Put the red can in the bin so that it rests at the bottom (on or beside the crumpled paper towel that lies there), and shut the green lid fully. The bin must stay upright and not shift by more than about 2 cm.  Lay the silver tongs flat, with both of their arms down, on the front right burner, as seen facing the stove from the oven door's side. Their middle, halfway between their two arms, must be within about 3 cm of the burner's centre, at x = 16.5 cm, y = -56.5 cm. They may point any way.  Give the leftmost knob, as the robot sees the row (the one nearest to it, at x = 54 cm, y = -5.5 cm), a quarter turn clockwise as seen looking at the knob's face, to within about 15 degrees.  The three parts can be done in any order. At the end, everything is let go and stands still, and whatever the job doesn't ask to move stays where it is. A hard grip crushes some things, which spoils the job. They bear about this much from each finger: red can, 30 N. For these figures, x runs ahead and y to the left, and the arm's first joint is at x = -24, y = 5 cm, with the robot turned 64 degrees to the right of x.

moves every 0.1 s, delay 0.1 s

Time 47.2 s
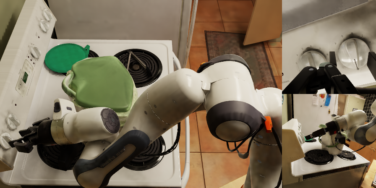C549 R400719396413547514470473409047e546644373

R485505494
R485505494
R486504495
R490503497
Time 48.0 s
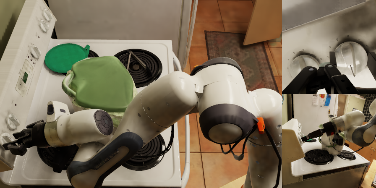C549 R395721394413547513471473408047e543647373

R503500500
R503500500
R503499500
R503499500
R503499500
R503499500
R503499500
R503499500
R503499500
R503500500
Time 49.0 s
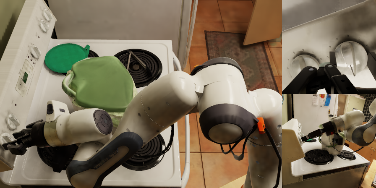C549 R395720394413547513471473408047e543646373

R503501500
R503501500
R502501500
hold
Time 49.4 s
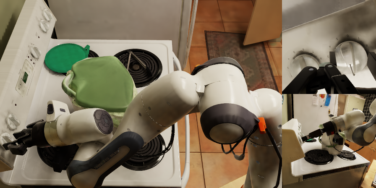C549 R396720394413548513471473408047e544646373

hold
hold
hold
R500500500500500500461
R500500500500500500461
